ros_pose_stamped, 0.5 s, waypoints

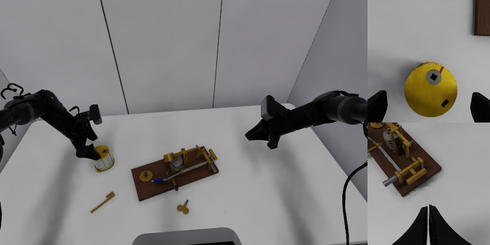R 398 -244 153, 26 67 -69, 93 -36 0, 0. L 444 259 95, 11 -31 -94, -95 -32 -1, 85. Camera -36 -13 635, 73 -4 -69, -7 -100 -1
right_pose: {position: {x: 0.3981, y: -0.2439, z: 0.1525}, orientation: {x: -0.759, y: -0.519, z: -0.325, w: 0.222}}
right_gripper: {position: 0.0000}
left_pose: {position: {x: 0.4439, y: 0.2586, z: 0.0952}, orientation: {x: 0.799, y: -0.577, z: 0.139, w: 0.096}}
left_gripper: {position: 0.0849}

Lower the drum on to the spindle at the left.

left_pose: {position: {x: 0.4461, y: 0.2499, z: 0.0640}, orientation: {x: 0.801, y: -0.571, z: 0.147, w: 0.102}}
left_gripper: {position: 0.0863}
